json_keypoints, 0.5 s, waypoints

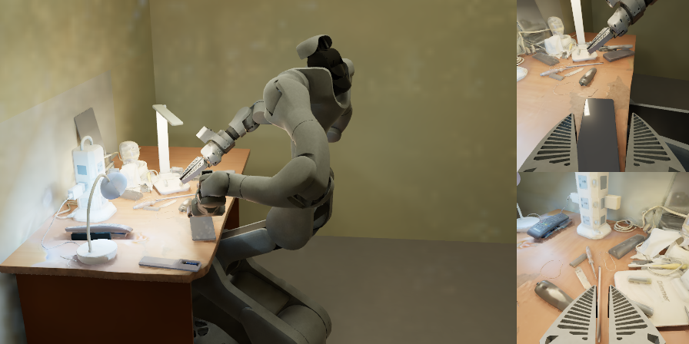R 283 -88 71, 50 59 -63, 77 -64 1, 19. L 38 140 70, 51 -64 -58, -79 -62 -1, 93. Base. Camera -890 1518 818, 44 -83 -34, -88 -47 0
{"right": {"points": [222.6, -159.2, 146.8, 267.4, -75.4, 71.0, 297.7, -100.4, 71.4]}, "left": {"points": [-23.1, 217.3, 139.4, -6.5, 105.7, 69.8, 82.3, 175.2, 70.8]}, "base": [0.0, 0.0, 0.000]}

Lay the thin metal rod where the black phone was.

{"right": {"points": [205.5, -166.9, 130.2, 250.1, -82.0, 55.3, 280.9, -107.5, 55.5]}, "left": {"points": [-55.9, 216.6, 153.0, -41.1, 104.3, 83.4, 49.2, 174.2, 83.6]}, "base": [-0.2, 0.1, 0.000]}
